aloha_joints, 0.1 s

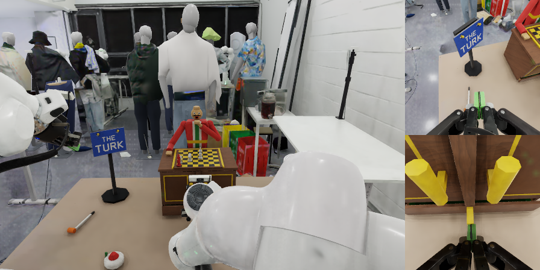R joints -60 -49 113 -134 43 178 29, 481 -6 40, 72 2 -69, 3 -100 0, 1. L joints 3 -55 -5 -158 -20 149 22, 436 378 331, 71 -13 -69, -18 -98 0, 0. Camera -309 -22 623, 94 0 -33, 0 -100 -1
[0.052, -0.958, -0.094, -2.760, -0.347, 2.598, 0.389, 0.00, -1.040, -0.860, 1.974, -2.337, 0.752, 3.113, 0.511, 0.01]

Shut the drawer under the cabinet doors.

[0.052, -0.958, -0.094, -2.760, -0.347, 2.598, 0.389, 0.00, -1.067, -0.852, 1.989, -2.322, 0.747, 3.123, 0.499, 0.01]
